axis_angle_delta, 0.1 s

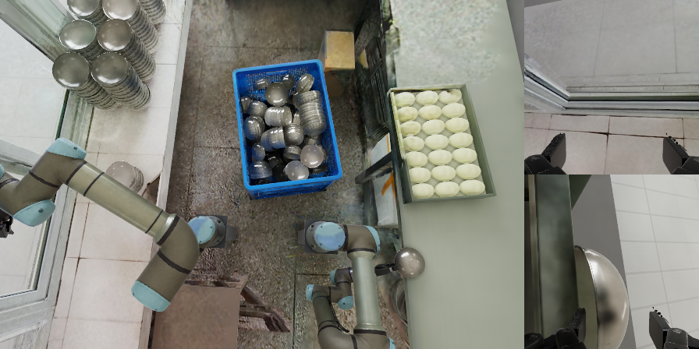R -122 -635 -118, 27 -86 42, -13 40 91, 60. L -2 781 434, -30 44 -85, 95 9 -29, 87. Camera -26 -24 1314, 22 4 -97, 5 -100 -3

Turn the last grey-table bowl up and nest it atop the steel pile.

right position: 0.3 -0.9 0.7; rotation: 0.25 0.96 -0.12 0.2; gripper: 5.6
left position: 0.0 0.0 0.0
